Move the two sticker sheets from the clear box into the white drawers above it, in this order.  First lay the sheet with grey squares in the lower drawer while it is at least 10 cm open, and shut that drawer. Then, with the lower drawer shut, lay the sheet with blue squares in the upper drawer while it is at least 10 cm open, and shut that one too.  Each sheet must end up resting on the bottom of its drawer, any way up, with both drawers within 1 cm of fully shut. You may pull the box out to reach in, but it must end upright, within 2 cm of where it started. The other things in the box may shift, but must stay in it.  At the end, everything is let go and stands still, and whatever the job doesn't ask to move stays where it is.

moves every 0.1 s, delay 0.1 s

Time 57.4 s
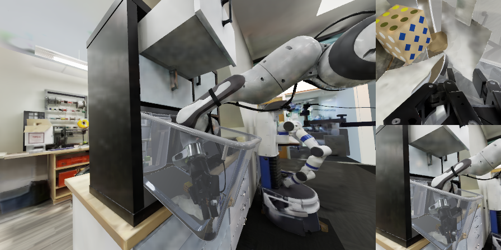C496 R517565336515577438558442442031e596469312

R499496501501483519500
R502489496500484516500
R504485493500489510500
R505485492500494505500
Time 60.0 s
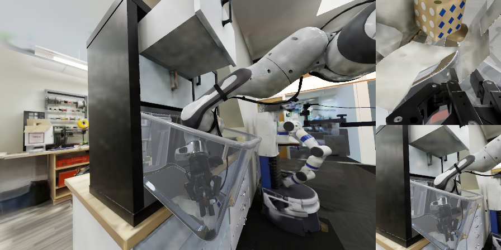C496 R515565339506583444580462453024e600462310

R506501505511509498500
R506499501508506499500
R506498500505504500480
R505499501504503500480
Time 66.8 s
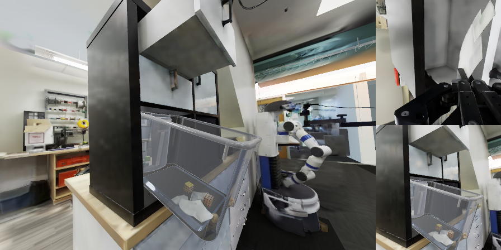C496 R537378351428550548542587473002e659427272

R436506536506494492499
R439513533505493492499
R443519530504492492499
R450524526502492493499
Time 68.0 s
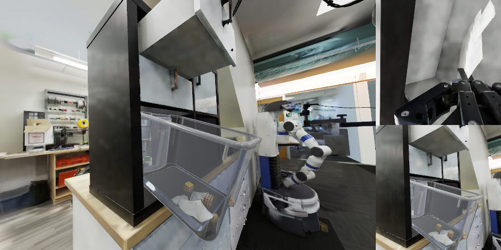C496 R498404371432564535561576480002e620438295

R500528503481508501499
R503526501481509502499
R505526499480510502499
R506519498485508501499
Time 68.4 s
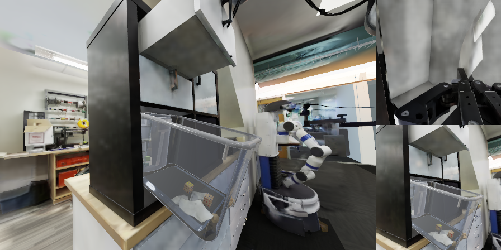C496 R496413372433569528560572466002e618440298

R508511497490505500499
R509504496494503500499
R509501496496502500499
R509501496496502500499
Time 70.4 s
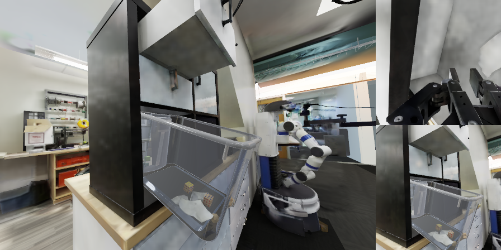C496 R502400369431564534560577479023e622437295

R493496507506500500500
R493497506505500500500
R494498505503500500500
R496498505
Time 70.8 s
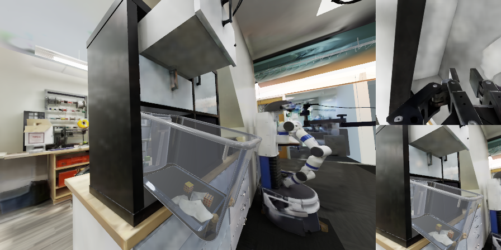C496 R501399370431562536561577483023e622437295

R497498504
R499497503
R500498501
Re501499499
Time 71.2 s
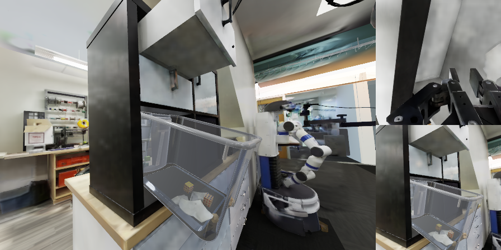C496 R500399371431561538561578484023e620438296

hold
R501501499
R501502498
R501502499e504497498
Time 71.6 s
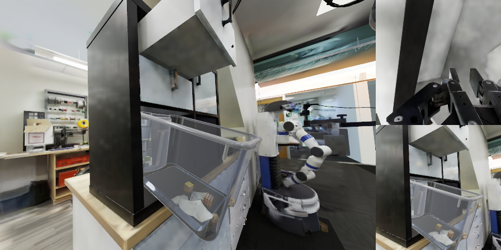C496 R500398371431561538560578484023e620439296

R501502498
R502502498e504497498
R502502499
R501501499
hold
Re504497498
Re504497498
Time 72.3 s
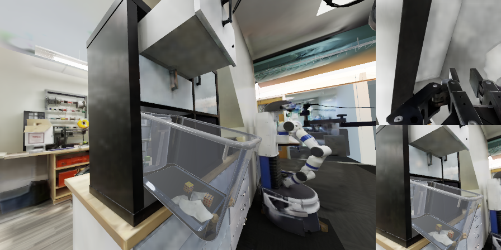C496 R500399371431562538561578484023e620439296

Re504497497
Re504497497
Re504497497
Re504497497
R510490496500503502478e511492492
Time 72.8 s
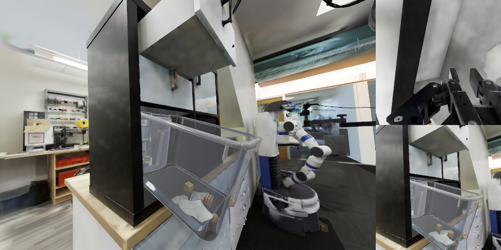C496 R500399371431562537561578484023e620439296

R519481492499505503478e518488487
R532470486498508505480
R542463481497510506490
R551466478497511506500
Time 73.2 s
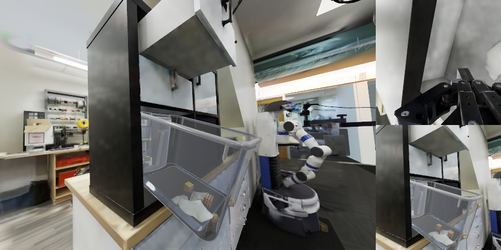C496 R505392370430559540557580481001e623437294

R556471475497510506500
R560482474497509506500
R562490475498508506500
R564502476499507506500
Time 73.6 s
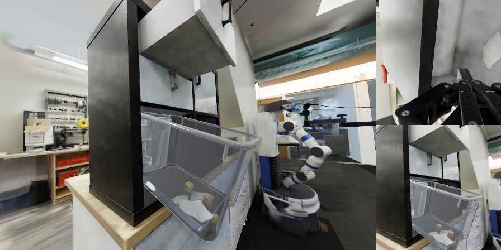C496 R517381364430556545550583475000e632432288

R565512476499506506500
R564527477499505505500
R563539479499505504500
R557554485500504503500
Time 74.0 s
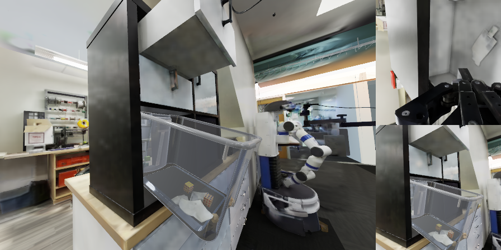C496 R536378357430552549543586472000e653427275

R550565490500503502500
R537566497
R526562502
R513548507
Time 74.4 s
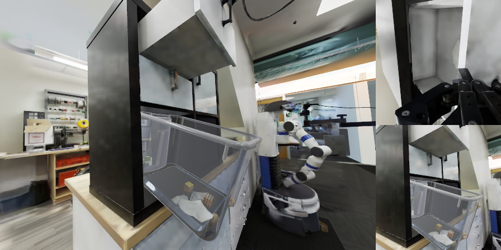C496 R548390354431551551542586470000e670429265

R503535510
R496523512
R492516513
R489512515
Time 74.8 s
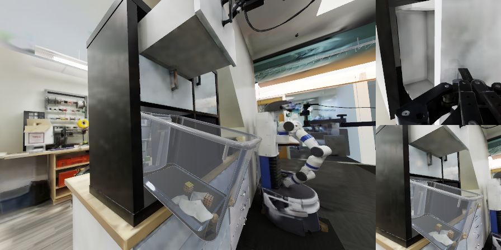C496 R548399355431552551542586470000e674430262

R486510518
R479508523
R472507528
R460506536
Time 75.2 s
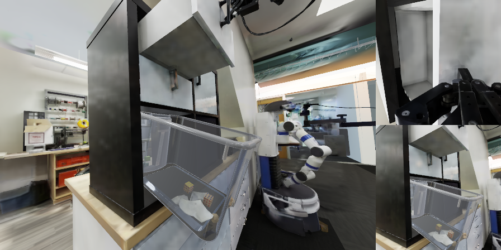C496 R545401358431551551542586470000e671429264

R450505543
R443504549
R438504551
R436502552
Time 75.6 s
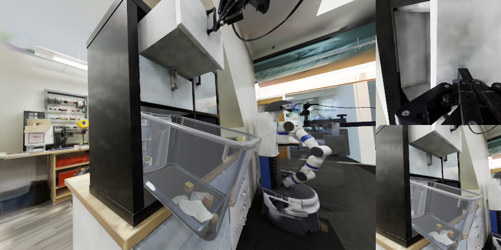C496 R534402366432552552542586470000e661427271

R436501551
R436499550
R437498549
R443498544
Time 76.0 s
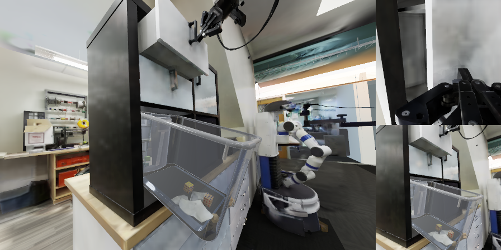C496 R518403379432552552541586469000e645428281

R450498539
R459498532
R466497527
R474497522
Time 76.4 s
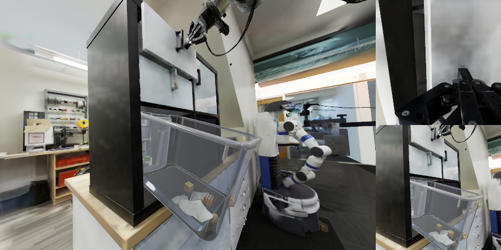C496 R506403387431551552540586469000e631433291

R480497518
R483497515
R485497514
R489497511
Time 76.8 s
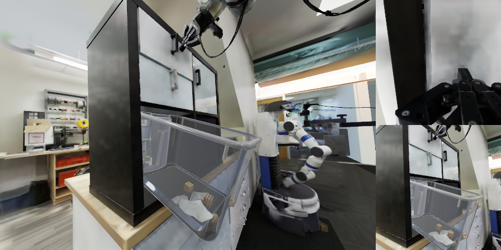C496 R500403392431551552541586469000e622438297

R492497509
R494498507
R496498506
R497498506
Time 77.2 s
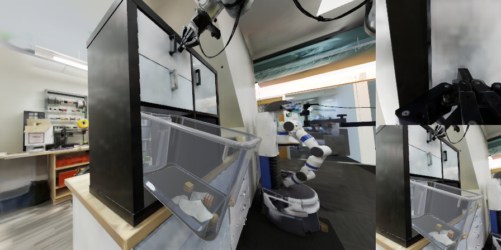C496 R498403393432552551541586469000e619440299

R497498506
R497498505
R497498505
R507500497
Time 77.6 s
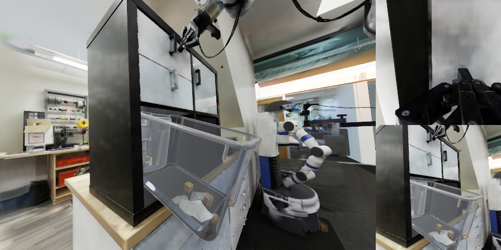C496 R498403393431552551542585469000e619440299

R517503488501500501500
R534509474500500500500
R549518459498500497500
R560534446497500495514
R566549439496500493506
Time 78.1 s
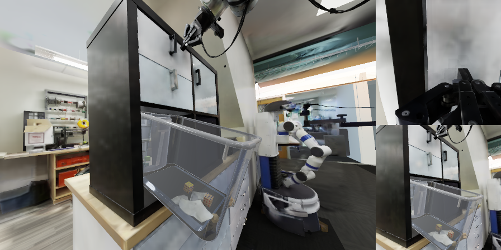C496 R503403390431551551541586470001e627435294

R566569436494500493513
R565584435493500492500
R562592434493500492516
R561594433494500492508
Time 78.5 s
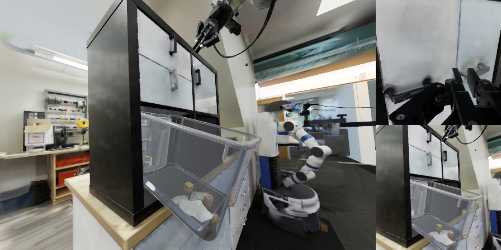C496 R516413379434557549546582466016e644428282

R560593433495500493515
R561592434495501493508
R560592437496501493515
R559591439496501494508
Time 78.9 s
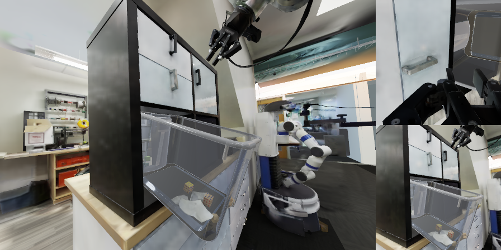C496 R531438363440567543554574460033e664428269

R555590445497501495512
R551588449498501496505
R546586455499502497500
R542585459500502498500
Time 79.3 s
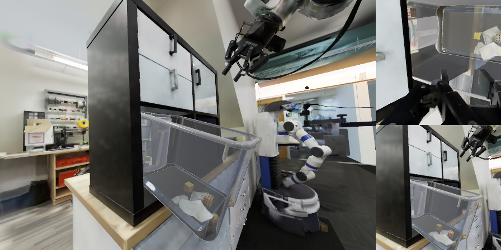C496 R543461349444573539559568456045e677431261

R538584463e541521475
R535585466502502499500e536520478
R532583467501501499500
R529582466
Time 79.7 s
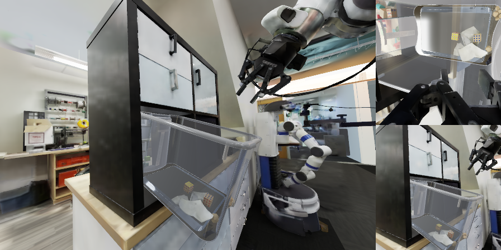C496 R550479343446575539560566455045e684434256

R524569469
R522558472
R518540478
R515526483
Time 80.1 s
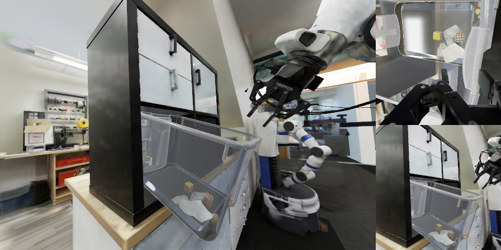C496 R554499337447576538560565454045e688436254

R513517486
R511513488
R511513489
R511514490
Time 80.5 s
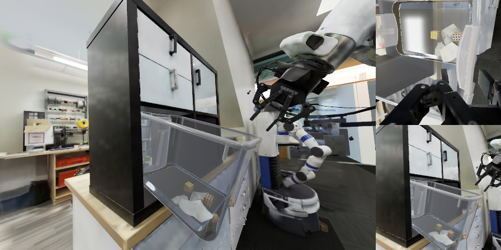C496 R555501335446575539560566455045e689437253

R510514492
R508512495
R504508498
R501504500
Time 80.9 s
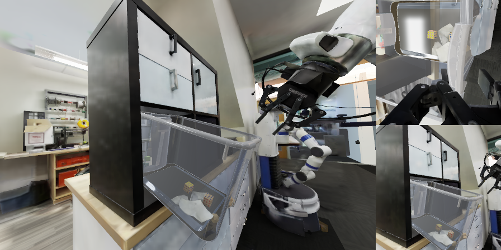C496 R558503333446574540559567455045e691439251

R499501501
R498499502
R498499502
R497499501
R497499501
R497499501
R497499501
R498500501
R498500501
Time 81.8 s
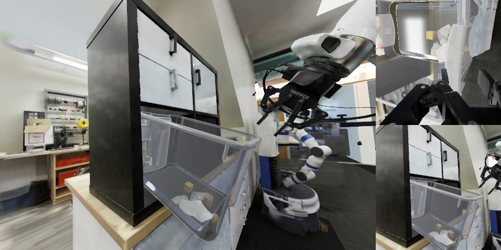C496 R558504333446574540559567455045e692439250

hold
hold
hold
hold
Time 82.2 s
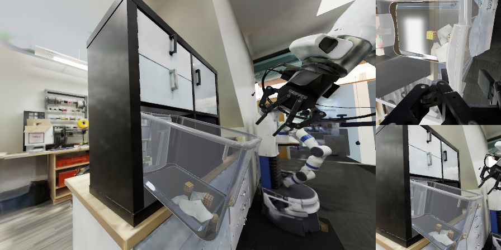C496 R558504333447575540560567455045e691438251

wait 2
R496508503
R492515506
R487523510500501500500
R484528513
R484529514
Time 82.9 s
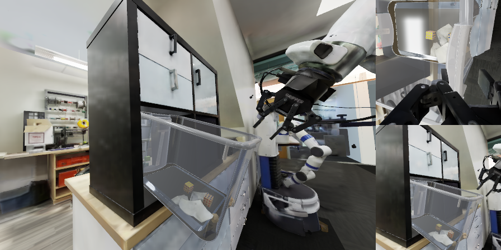C496 R556507334447575539560566455045e688437252

R484528513
R489518509
R492509506
R496502504501501501460
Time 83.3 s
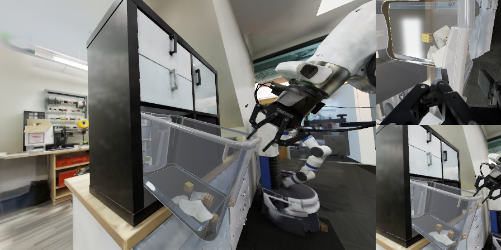C496 R552515337447575539560566454045e678432256

R498498503501501502460
R499497502501501502460
R500498501501501501467
R495491505499501498476
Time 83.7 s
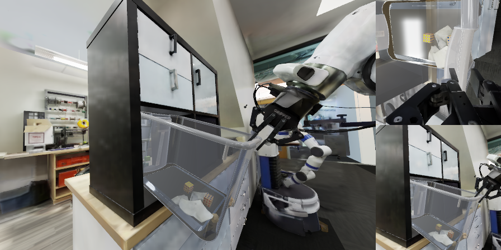C496 R551516338447575540559566454024e676431257

R490482508496500495485
R484473513494500493485
R479468515493500491485
R475467517492499491490
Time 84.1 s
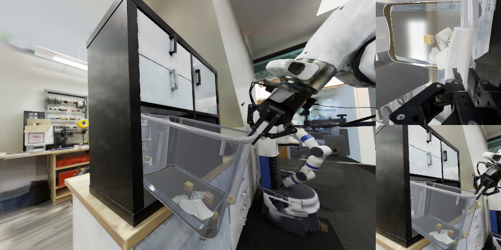C496 R549512340451578539562563452016e675431258

R473468519491499491490
R471470520491498492490
R469472522491498492490
R467476522492498493490
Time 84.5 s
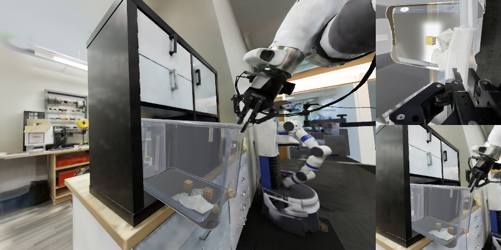C496 R544503344459584535566554448016e670429264

R466478522492498493490
R465483522493497494490
R465486521494497495490
R464489521495497497490
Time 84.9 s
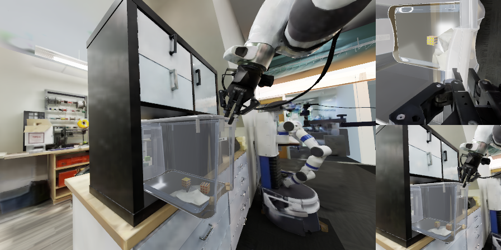C496 R537497350464588531569547445016e662427269

R464492520495497497490
R463494520496496498490
R463494520496496499490
R463494519496496499490
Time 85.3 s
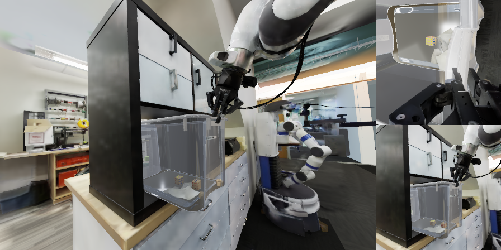C496 R528495357467590530570544444016e650427276

R463493519496497499490
R462493519497497500490
R462494519497496500490
R463494519497496500490
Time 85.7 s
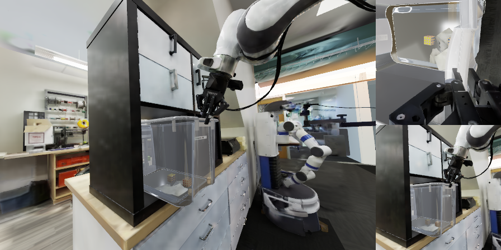C496 R519495364467590529570543444016e641429282

R465494518497496500490
R468495516498497500490
R470496514498497500490
R474497511498497500490
